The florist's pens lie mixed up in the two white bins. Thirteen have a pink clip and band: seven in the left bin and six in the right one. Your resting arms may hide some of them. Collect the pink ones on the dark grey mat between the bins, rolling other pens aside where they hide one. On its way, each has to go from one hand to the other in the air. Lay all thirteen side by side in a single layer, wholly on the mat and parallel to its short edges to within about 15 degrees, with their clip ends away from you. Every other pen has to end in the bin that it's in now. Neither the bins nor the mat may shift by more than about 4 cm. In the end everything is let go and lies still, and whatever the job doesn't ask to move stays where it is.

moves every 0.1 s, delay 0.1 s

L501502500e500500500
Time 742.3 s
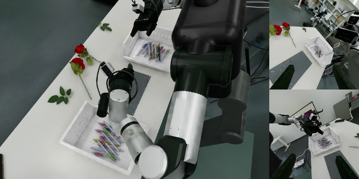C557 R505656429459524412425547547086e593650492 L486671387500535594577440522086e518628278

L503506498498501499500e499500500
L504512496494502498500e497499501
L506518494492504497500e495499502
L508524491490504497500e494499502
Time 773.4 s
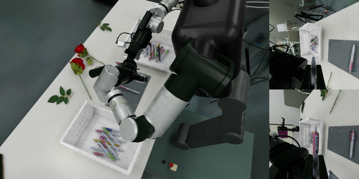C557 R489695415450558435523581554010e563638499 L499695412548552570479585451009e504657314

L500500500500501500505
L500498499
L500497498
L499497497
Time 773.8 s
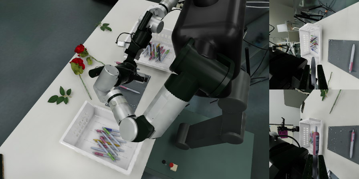C557 R489695415450558435523581554009e563638499 L499694412549552570479585452014e504657314

L499497497
L499498497
L499498497
L499498497
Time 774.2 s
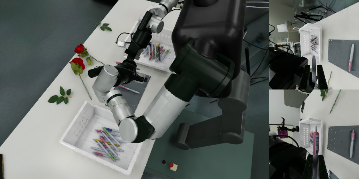C557 R489695415450558435523581554010e563638499 L499693411549552570479585452014e503656313

L500497498
L500498498
L499498497
L499498497
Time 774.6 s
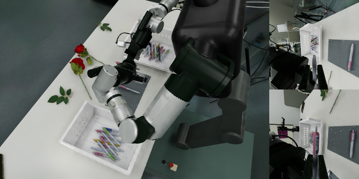C557 R489695415450558435523581554010e563638499 L499693410549552570479585452014e503656312

L499497497
L500497497
L500498498
hold
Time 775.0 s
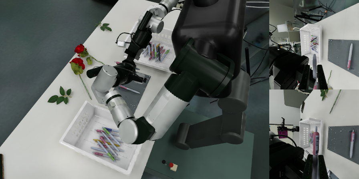C557 R489695415450558435523581554010e563638499 L498692409549552570479585452014e503655311

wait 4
L498507496498499501500e500499498
L493524487493499505500e499497495
L486546474487500511500e498494492
L479563458481501516500e498491489
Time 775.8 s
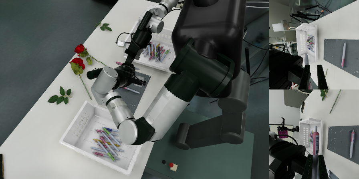C557 R489695415450558435523581554010e563638499 L496699405545560566474580445014e503654310

L474571442477503520500e497489486
L471571427475506522500e498487484
L469565416474508522500e498486484
L469554411475510521500e499486484
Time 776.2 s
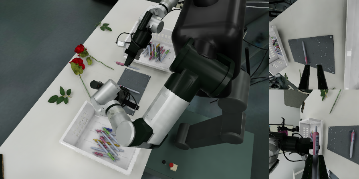C557 R489695415450558435523581554010e563638499 L484727378525589538450546426014e502649304

L471542413477511518500e499487485
L475529423480511515500e499488488
L481517441484509511500e499491491
L489509464491506506500e500495495
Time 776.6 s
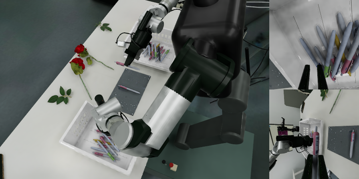C557 R489695415450558435523581554010e563638499 L472743345504600505432507427014e501644299

L496504487497502502500e500498498
L500501497
hold
hold
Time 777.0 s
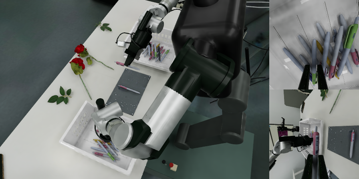C557 R489695415450558435523581554010e562639499 L470744338501600500430500429014e501643297

hold
R500507499501500499492e497502498
R501524497505500494492e490507492
R503546494510499489492e480515483
R506562491515498485492e472519475
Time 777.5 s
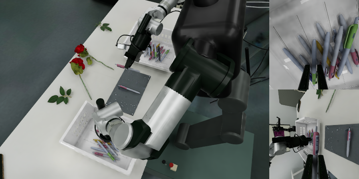C557 R489702415454564439528576559010e559641496 L470744338500600500430500429014e501643297

R510571491520497483492e466520467
R511571494524496484492e462519460
R510564499527496487492e462515455
R506553506530496491492e465511453
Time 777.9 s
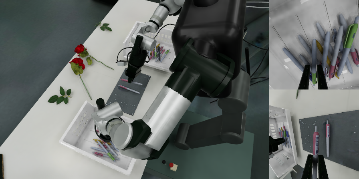C557 R494731414474589463540545580010e546648482 L470744338500600500430500429014e501643297

R500539511530496494492e469507454
R495524513526497498492e475503459
R491512512521497501492e482500468
R493505508513498501492e490500480
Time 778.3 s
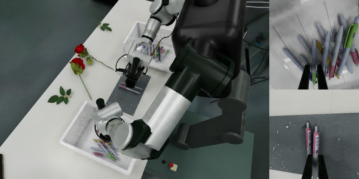C557 R494746418482598497539510591010e535651466 L470744339500600500430500429014e501643297

R497501502505500501492e496500492
hold
hold
hold
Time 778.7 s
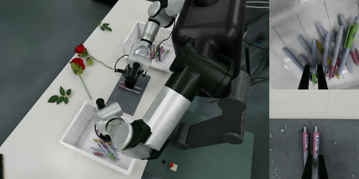C557 R493747421481598508538500592010e533651461 L470744339500600500430500429014e501643297

hold
R500504500 L500504500
R501507500 L499508501
R502508500 L500509502
R502507499 L501508502
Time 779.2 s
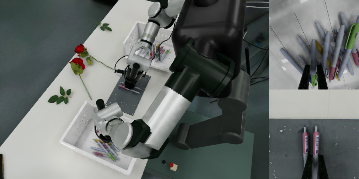C557 R492748421480598508538500592010e533651461 L470746338500600500430500429014e501644298

R501505500 L501505501
R501503500500500499514 L501503501500501500485
R501501500500500500506 L501501501500501500485
L501501501500501500491
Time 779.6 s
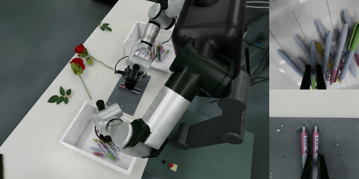C557 R493750420481598509538499592015e533652460 L470748339500600500430500429010e502645299

L501501501500500500491
R502501501 L501501501500500500491
hold
hold
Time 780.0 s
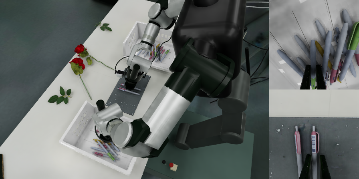C557 R493750420480598508538500592016e533652460 L470748339500600500429500429010e502645299

R500497500 L502495501
R500493500 L502489500
R499491500 L500486498
R498493500 L500490498
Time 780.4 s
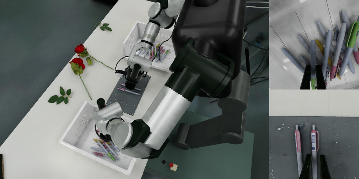C557 R493748420481598508538500593016e533652461 L470745339499600500429500429010e501644298

R498496500499500500531 L501496499
R499496500500500500531 L501499498
R499496500500500500518 L501500498
R499496499
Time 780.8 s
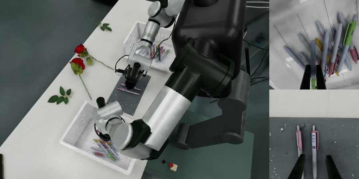C557 R493747420481598508538500593044e533651462 L470743339499600500429500429010e501642297

R498497500
R499498500
hold
hold
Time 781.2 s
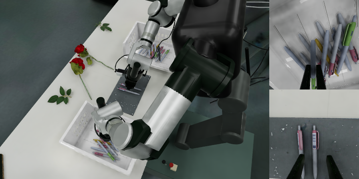C557 R493746420481598508538500593046e533650462 L470743339500600500429500429010e501643297

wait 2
L499500503500497500491e499502502
L497502513500490500491e498507509
L495504526501483500491e497514518
L494504534501478500491e497517523
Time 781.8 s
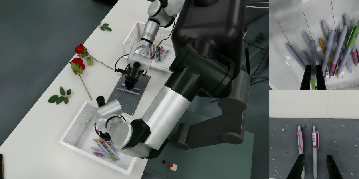C557 R493746420481598508538500593046e532650462 L470744342500600499438500422010e501644299

L494504535500477500491e497517525
L496502532501481501491e497514522
L497501522501489501491e498508514
L498500509500496500491e499504507
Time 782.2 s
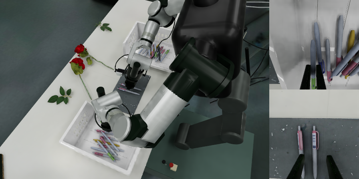C557 R493746420481598508538500593046e532650462 L468745354500600500464500407010e500650308

L498500503
L499500502
hold
hold
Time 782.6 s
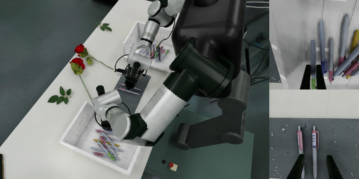C557 R493746420481598508538500593046e532650462 L468745355500600500466500406010e500651309

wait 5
L500505500
L500509500
L500510500
L500509500
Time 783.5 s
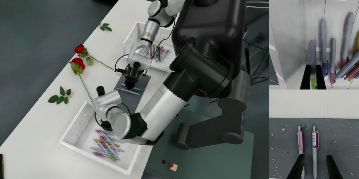C557 R493746420481598508538500593046e532650462 L468747355500600500467500406010e500652310

L500506500
L500503500500501500514
L500501501500501500508
hold
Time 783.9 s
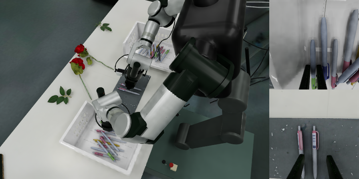C557 R493746420481598508538500593046e532650462 L468749355500600500466500406012e500653311

hold
hold
hold
L500495500
L500490500
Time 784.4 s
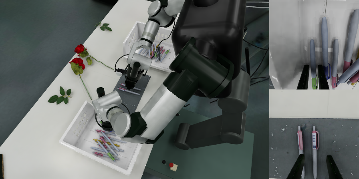C557 R493746420481598508538500593046e532650462 L468749356500600500466500406017e500653311

L499487498500499500493
L500486498500499500493
L500485498
L500488499
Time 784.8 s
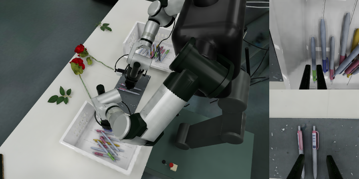C557 R493746420481598508538500593046e532650462 L468744356500600500466500406011e499651309

L500495499
hold
hold
hold
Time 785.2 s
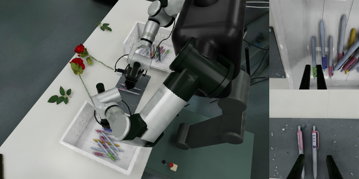C557 R493746420481598508538500593046e532650462 L468742356500600500466500406011e499650308

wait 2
L500500496499501499500e500499499
L500502489497504498500e499498499
L498503479495508497500e498497499
L497504471493511495500e496496499
L497503466492513493500e495495500
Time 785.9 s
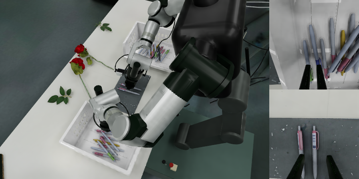C557 R493746420481598508538500593046e532650462 L468743349504600495457497410011e499649307

L498502463492514491500e495495501
L499500462493514490500e495495500
L499498464494513490500e495495500
L499497468495512491500e495495500
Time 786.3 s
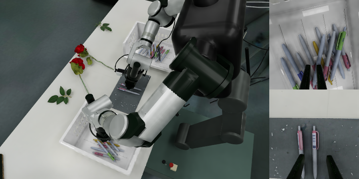C557 R493746420481598508538500593046e532650462 L468743334516597482438496421011e497647307

L499496473497510492500e496495500
L500496479498507494500e497496500
L500498488498504496500e498498500
L500499496e498499502
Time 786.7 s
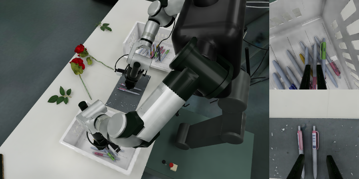C557 R493746420481598508538500593046e532650462 L468742324523594476428500430011e495645307

hold
hold
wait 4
L499504500
L499508500
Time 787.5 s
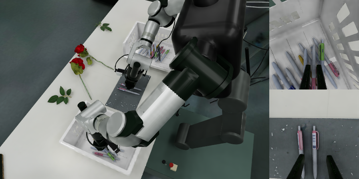C557 R493746420481598508538500593046e532650462 L468742323524594475428500431011e495645308

L500509501
L500508501
L499507500
L499507500
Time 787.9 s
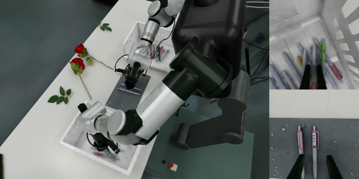C557 R493746420481598508538500593046e532650462 L468745324524594475428500431011e495647310

L499506500
L500504500
L499502500500501501488
L499501500500501501488
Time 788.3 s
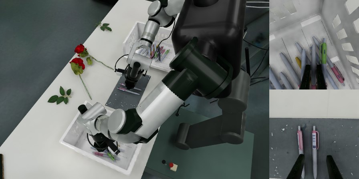C557 R493746420481598508538500593046e532650462 L468747324524594475428500431010e495648312

L500501500501500500491
L500501500501500500491
L500501500500500500491
L500495500
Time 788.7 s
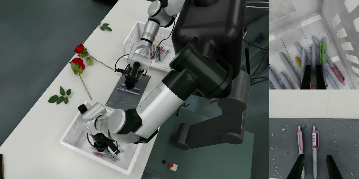C557 R493746420481598508538500593046e532650462 L468747324524594475427500432010e495648311

L500489500
L500485498
L500490498
L500496498
